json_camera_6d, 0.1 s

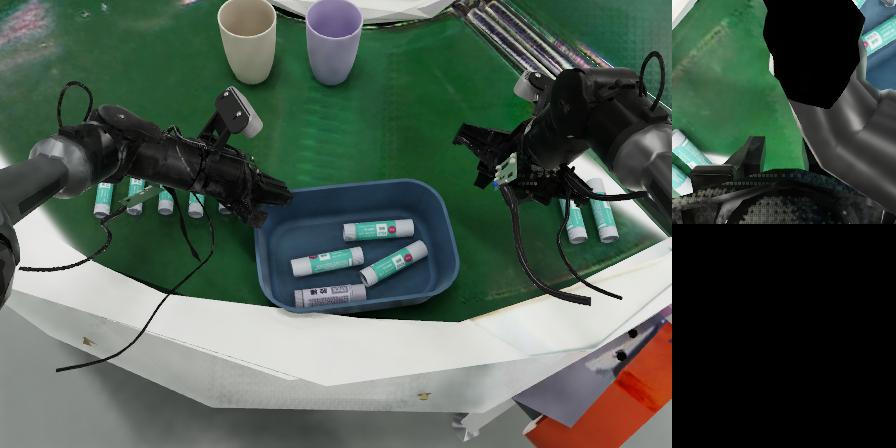R 198 -46 740, -14 29 95, -89 -46 1, 30. L -73 -40 770, 75 20 63, -41 -61 68, 3. Camera 730, 6 -47 -88
{"right": {"position": [0.198, -0.046, 0.740], "rotation": [-0.436, 0.842, -0.319, -0.889, -0.458, 0.006], "gripper": 0.030}, "left": {"position": [-0.073, -0.040, 0.770], "rotation": [-0.520, 0.768, 0.373, -0.414, -0.609, 0.677], "gripper": 0.003}}

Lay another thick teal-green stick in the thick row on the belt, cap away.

{"right": {"position": [0.140, -0.026, 0.725], "rotation": [-0.653, 0.672, -0.348, -0.743, -0.657, 0.125], "gripper": 0.029}, "left": {"position": [-0.073, -0.040, 0.770], "rotation": [-0.519, 0.769, 0.372, -0.415, -0.608, 0.677], "gripper": 0.000}}
